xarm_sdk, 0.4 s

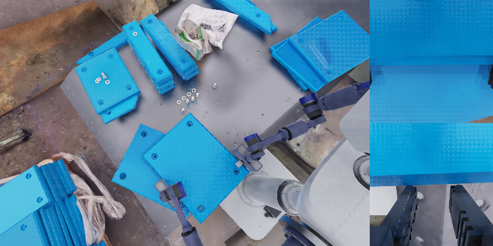R 151 18 114, -3 0 -100, 100 -2 -3, 20. L 295 438 106, -4 3 -100, -100 -2 4, 78. Camera 326 287 1196, 18 -16 -97, -67 -74 -1
right.set_servo_cartesian([151.1, 17.8, 113.5, -178.2, -0.2, 88.6])
right.set_gripper_position(210)
left.set_servo_cartesian([294.8, 437.9, 106.4, 177.7, 1.9, -89.2])
left.set_gripper_position(807)

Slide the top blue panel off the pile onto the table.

right.set_servo_cartesian([145.0, -11.1, 113.7, -177.9, 0.2, 87.3])
right.set_gripper_position(214)
left.set_servo_cartesian([297.4, 401.6, 106.2, 177.4, 0.9, -91.1])
left.set_gripper_position(808)
